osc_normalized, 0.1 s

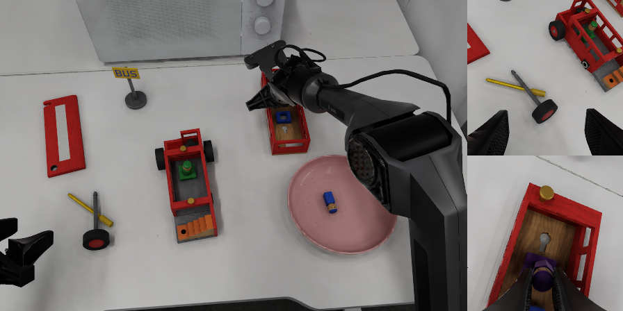R 557 -199 56, 58 -9 -81, 25 -93 28, 15. L 216 224 178, 63 -40 -67, -42 -90 15, 59. Camera 0 -54 693, 53 -4 -85, -7 -100 0

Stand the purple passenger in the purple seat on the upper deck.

[0.003, -0.001, 0.003, 0.005, -0.007, 0.001, 0.81, 0.000, 0.000, 0.000, 0.000, 0.000, 0.000, -0.20]
